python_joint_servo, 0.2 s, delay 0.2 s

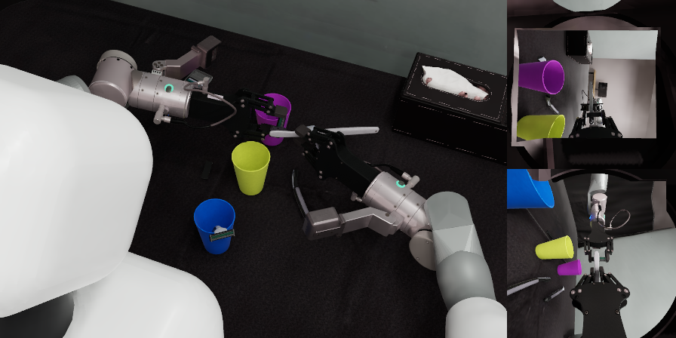R joints 43 36 -59 -60 -48 -49 -27, 520 -39 147, 33 94 6, 12 -10 99, 12. L joints -43 28 47 -65 -133 55 2, 521 4 159, 23 -96 -15, 11 -13 99, 38. Camera -115 -229 938, 55 24 -80, 39 -92 0
right.servo_j([0.753, 0.630, -1.036, -1.039, -0.836, -0.864, -0.473])
right.gripper.move(0.012)
left.servo_j([-0.756, 0.482, 0.825, -1.131, -2.317, 0.957, 0.030])
left.gripper.move(0.038)

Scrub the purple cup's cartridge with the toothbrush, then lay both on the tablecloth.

right.servo_j([0.740, 0.632, -1.022, -1.052, -0.827, -0.848, -0.512])
right.gripper.move(0.000)
left.servo_j([-0.757, 0.482, 0.825, -1.129, -2.319, 0.959, 0.030])
left.gripper.move(0.000)
